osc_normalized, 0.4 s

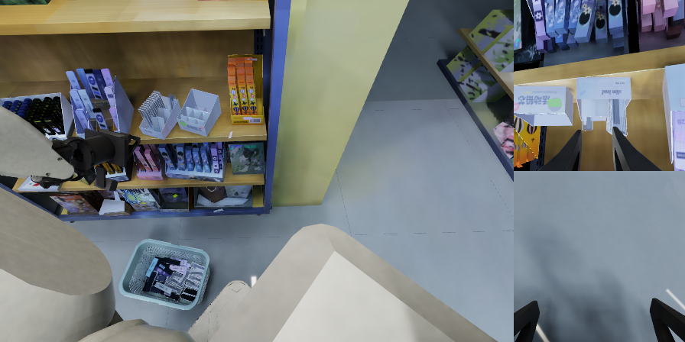R 473 -328 52, 77 -6 -63, 3 -99 13, 89. L 213 596 653, 72 31 -62, -39 92 1, 24. Base. Head 40 58. Camera 106 86 1156, 41 35 -84, 65 -76 0

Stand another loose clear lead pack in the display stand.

[0.000, 0.000, 0.000, 0.000, 0.000, 0.000, -0.98, -0.138, -0.066, -0.229, -0.068, 0.118, 0.213, 0.47, 0.000, 0.000, 0.000, 0.000, 0.000]
